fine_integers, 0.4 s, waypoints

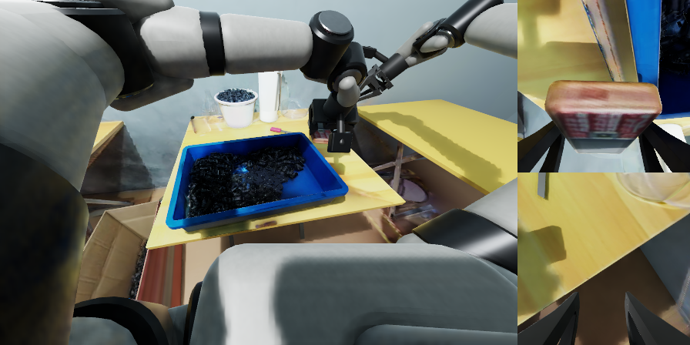R 608 -276 628, 22 52 -82, 92 -40 0, 37. L 449 -123 587, 46 -3 -89, 6 100 0, 57. Base. Camera 63 60 806, 70 0 -71, 0 -100 0
60809,-27598,62831,-22754,-14897,-7079,3652,44916,-12297,58665,850,26620,-276,5668,0,0,0

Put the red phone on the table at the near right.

60810,-27590,62833,-22745,-14889,-7070,3814,41723,-17291,55902,784,26674,-351,1563,0,2,3
